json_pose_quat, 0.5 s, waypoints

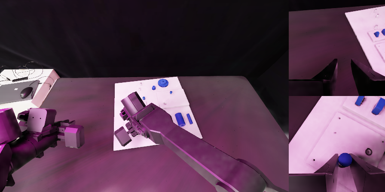R 406 57 47, 38 29 -88, 61 -79 0, 13. L 369 273 161, 76 -11 -64, -15 -99 0, 20. Camera 185 7 548, 60 1 -80, -1 -100 -3
{"right": {"position": [0.406, 0.057, 0.047], "rotation": [0.079, -0.918, -0.312, -0.234], "gripper": 0.013}, "left": {"position": [0.369, 0.273, 0.161], "rotation": [0.031, 0.904, -0.069, 0.421], "gripper": 0.020}}

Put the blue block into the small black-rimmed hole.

{"right": {"position": [0.402, 0.054, 0.044], "rotation": [0.095, -0.904, -0.307, -0.283], "gripper": 0.000}, "left": {"gripper": 0.021}}
